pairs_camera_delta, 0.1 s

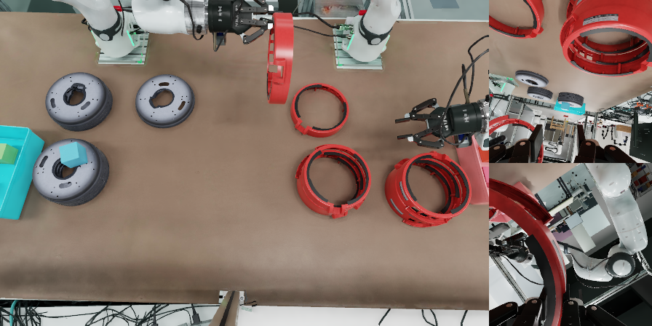R 83 -366 739, 100 3 0, 3 -96 -27, 18. L 434 -94 813, -89 12 43, 7 99 -15, 42. Camera 1056, 0 -33 -95

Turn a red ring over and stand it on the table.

R: position x=-1 y=+0 z=+2 rotation rx=+0.1 ry=-0.1 rz=-0.1 grip=-18 | L: position x=-90 y=-36 z=-17 rotation rx=+4.5 ry=-10.2 rz=+2.4 grip=-1
